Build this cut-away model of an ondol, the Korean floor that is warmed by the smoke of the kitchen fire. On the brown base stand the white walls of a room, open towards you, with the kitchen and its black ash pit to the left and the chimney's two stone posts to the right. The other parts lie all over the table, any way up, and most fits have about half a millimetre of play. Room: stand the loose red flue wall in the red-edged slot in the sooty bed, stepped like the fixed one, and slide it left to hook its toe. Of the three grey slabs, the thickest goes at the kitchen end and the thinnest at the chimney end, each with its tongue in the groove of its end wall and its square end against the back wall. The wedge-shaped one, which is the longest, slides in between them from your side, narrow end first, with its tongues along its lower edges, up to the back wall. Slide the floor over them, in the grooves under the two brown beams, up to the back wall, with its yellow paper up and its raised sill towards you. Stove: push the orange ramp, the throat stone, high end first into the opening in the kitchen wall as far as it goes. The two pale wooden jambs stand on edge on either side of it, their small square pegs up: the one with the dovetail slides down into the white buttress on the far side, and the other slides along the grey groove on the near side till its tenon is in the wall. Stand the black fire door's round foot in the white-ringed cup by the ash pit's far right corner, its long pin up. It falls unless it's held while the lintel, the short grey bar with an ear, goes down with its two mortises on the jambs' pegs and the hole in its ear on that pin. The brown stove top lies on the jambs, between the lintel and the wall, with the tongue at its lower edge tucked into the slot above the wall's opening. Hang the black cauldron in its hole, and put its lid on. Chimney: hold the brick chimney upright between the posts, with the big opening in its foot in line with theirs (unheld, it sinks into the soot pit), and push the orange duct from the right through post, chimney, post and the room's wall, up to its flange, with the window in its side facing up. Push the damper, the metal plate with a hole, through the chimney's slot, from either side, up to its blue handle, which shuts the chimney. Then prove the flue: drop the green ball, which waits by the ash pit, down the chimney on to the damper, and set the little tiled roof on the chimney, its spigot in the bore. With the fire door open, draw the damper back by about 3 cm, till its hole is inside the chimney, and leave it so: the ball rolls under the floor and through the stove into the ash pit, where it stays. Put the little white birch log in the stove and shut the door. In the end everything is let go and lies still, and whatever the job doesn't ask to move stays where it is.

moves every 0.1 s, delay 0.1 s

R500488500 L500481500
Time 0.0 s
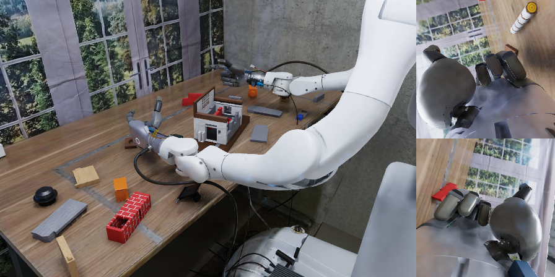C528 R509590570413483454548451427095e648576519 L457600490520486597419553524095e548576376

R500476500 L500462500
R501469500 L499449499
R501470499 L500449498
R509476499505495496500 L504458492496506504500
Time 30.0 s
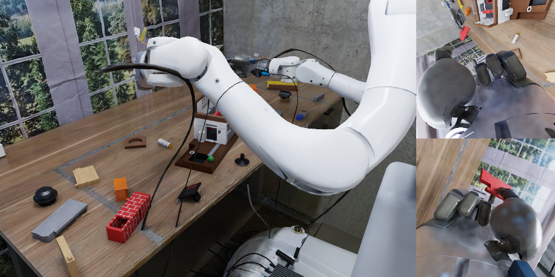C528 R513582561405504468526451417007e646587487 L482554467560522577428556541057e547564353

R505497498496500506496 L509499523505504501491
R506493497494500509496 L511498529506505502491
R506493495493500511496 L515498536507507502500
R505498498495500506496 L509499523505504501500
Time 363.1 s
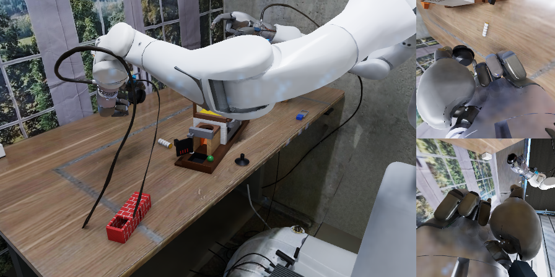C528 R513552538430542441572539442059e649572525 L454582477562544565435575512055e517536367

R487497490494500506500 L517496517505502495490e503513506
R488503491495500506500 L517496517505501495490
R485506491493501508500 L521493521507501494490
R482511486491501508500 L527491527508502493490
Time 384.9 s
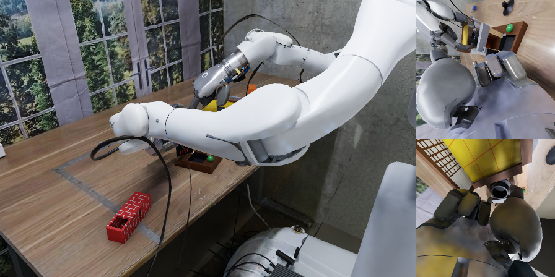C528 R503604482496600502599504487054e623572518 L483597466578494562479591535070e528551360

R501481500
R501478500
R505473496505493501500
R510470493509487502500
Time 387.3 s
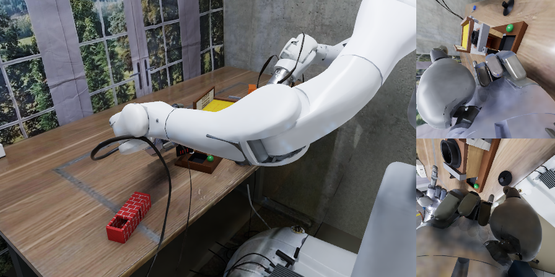C528 R534615461469588537579502561029e631566530 L483597466578494562479591535070e528551360

R503511502502497500500
R502511504503497500500
R502510503503498500500
R502507503
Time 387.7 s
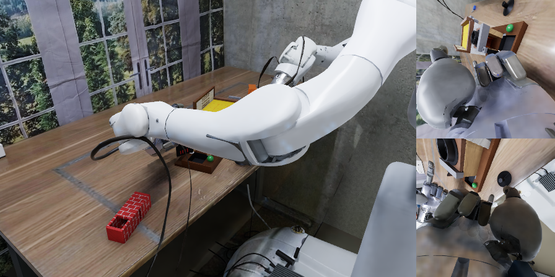C528 R534618461467587538577501564029e631566530 L483597466578494562479591535070e528551360

R502504501
R502503501
R502503502
R502503502
R501503502
R501503502
R502503502
R502503502
R502503502
R502503502
R502503502
R501502501
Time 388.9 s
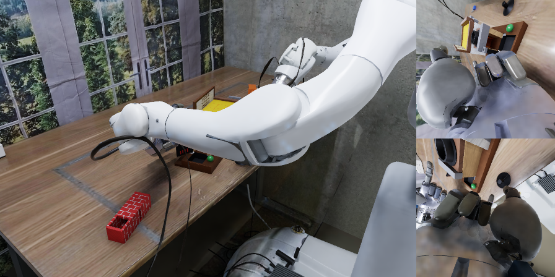C528 R534619461467586538577501564029e631566530 L483597466578494562479591535070e528551360

R501502500
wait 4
R496511505499503500500
R492521510499506500500
R494523511499506499500
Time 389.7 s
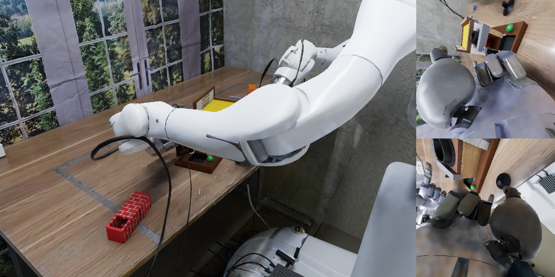C528 R532623463468586539579501561029e632567529 L483597466578494562479591535070e528551360

R496519507499504499500
R495514506
R496512505
R497506502500500500472
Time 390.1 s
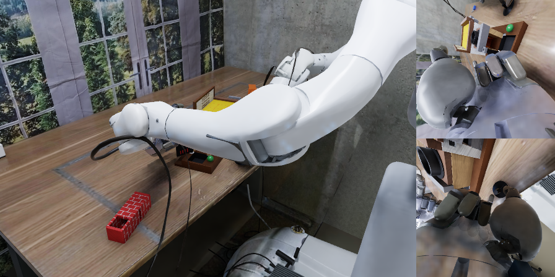C528 R531629466470587540581501559029e633568528 L483597466578494562479591535070e528551360

R499502500500500500472
R499499498500500500493
R499499499500500500493
R499499499500500500493
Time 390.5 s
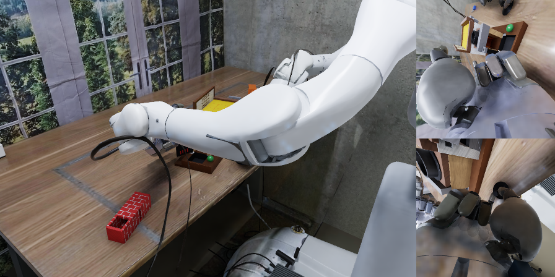C528 R531630466470587540581501559009e633568528 L483597466578494562479591535070e528551360

R499496499
R499493499
R499486499
R499479498
R499470498
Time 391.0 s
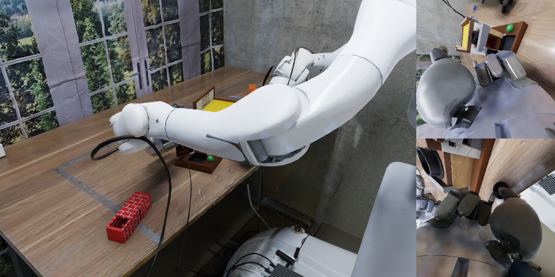C528 R532626465471587540581500559009e632567529 L483597466578494562479591535070e528551360

R499465499
R497475500
R497489501
R499497501
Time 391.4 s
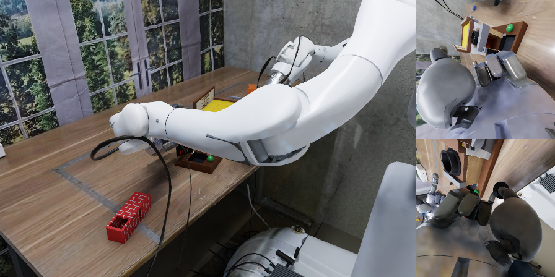C528 R532618465470587540581501559009e631566530 L483597466578494562479591535070e528551360

R499498500
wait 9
R495481503
R491461505
R475453512500500503493
